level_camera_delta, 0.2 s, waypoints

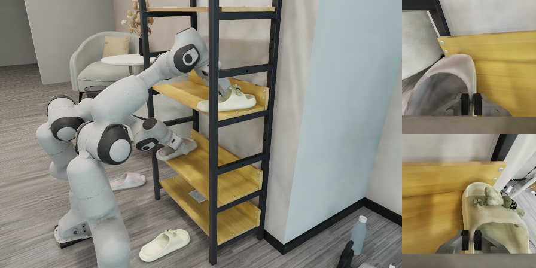R 85 313 1146, 53 85 9, 34 -12 -93, 7. L -112 691 1424, 46 71 54, 69 10 -72, 6. Camera 1048, 0 39 92, 100 0 0

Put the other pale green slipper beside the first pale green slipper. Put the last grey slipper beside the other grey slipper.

R492490502500500500493 L498490492500500500494
